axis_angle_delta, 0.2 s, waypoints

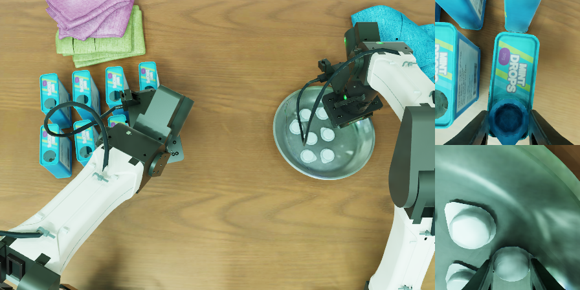R 399 -243 18, -2 0 -100, 38 -92 -1, 27. L 313 139 108, 42 9 -90, 21 -98 0, 30. Camera 28 38 915, 33 -2 -94, 0 -100 2

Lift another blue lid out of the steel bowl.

right position: -0.2 0.0 -0.1; rotation: -0.15 0.99 -0.09 0.1; gripper: 0.8
left position: 0.0 0.0 -0.3; rotation: 0.71 0.70 0.00 1.2; gripper: 1.8
